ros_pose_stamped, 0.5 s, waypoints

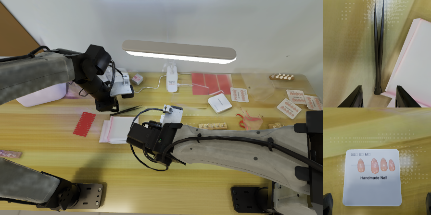R 225 -9 40, 60 -10 -79, -20 -98 -2, 94. L 307 204 66, 5 -16 -99, -94 -35 1, 34. Camera 41 12 558, 47 2 -88, 2 -100 -1
right_pose: {position: {x: 0.2253, y: -0.0093, z: 0.0401}, orientation: {x: 0.942, y: -0.097, z: 0.322, w: 0.022}}
right_gripper: {position: 0.0944}
left_pose: {position: {x: 0.3068, y: 0.2036, z: 0.0660}, orientation: {x: 0.820, y: -0.566, z: 0.065, w: 0.054}}
left_gripper: {position: 0.0339}

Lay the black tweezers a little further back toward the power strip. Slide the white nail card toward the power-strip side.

right_pose: {position: {x: 0.2279, y: -0.0025, z: 0.0413}, orientation: {x: 0.935, y: -0.094, z: 0.340, w: 0.033}}
right_gripper: {position: 0.0930}
left_pose: {position: {x: 0.3109, y: 0.1975, z: 0.0643}, orientation: {x: 0.819, y: -0.568, z: 0.065, w: 0.054}}
left_gripper: {position: 0.0330}
